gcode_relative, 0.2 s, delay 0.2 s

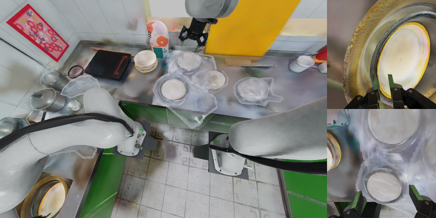R 509 -7 458, 2 21 -98, -9 -97 -21, 88. L -593 738 111, 21 20 -96, 69 67 29, 21. Camera -91 10 924, 37 14 -92, 16 -98 -9

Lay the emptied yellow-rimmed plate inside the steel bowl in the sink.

T2 G91 G1 X4.8 Y5.8 Z-0.4 A-3.2 B3.7 C-0.2 S20.0
